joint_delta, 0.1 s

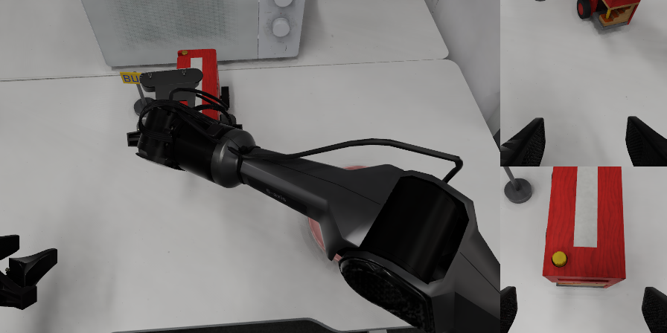R joints 50 119 -97 -37 54 68, 400 13 164, 59 -1 -81, 1 -100 1, 93. L joints 4 48 -18 -54 36 66, 214 224 177, 63 -41 -66, -43 -89 15, 59. Camera 0 -54 693, 53 -4 -85, -7 -100 0

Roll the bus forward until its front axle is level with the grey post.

R500494503503505508501 L500500500500500500501
